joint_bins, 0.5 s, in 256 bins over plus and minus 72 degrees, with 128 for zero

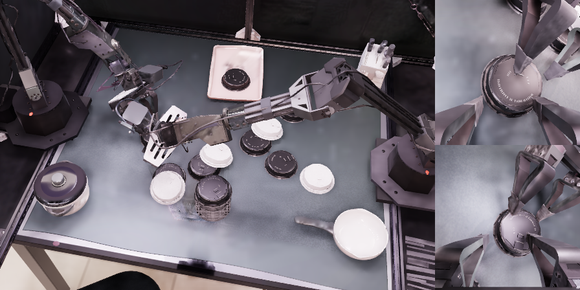R joints 12 50 -28 -42 49 46, -18 171 23, 40 50 -77, 91 -27 30, 54. L joints 36 0 63 -70 38 105, 32 202 20, -42 -50 -76, -91 28 32, 53. Camera -718 -121 982, 59 11 -80, 18 -98 0

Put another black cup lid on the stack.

124 126 129 128 127 128 255 126 128 129 126 129 130 255
